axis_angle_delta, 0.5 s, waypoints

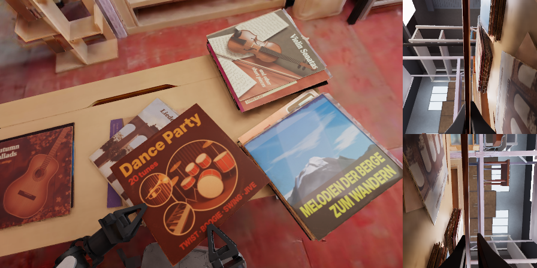R 280 -114 121, 84 55 0, 1 -1 100, 12. L 310 68 117, 71 -71 -1, 0 1 -100, 4. Camera 280 -152 725, 37 14 -92, 11 -99 -10

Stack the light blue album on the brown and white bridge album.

right position: -1.0 -1.3 0.0; rotation: -0.65 -0.67 -0.35 0.5; gripper: 9.0
left position: -0.2 1.4 -0.3; rotation: 0.05 0.05 1.00 2.0; gripper: 0.0
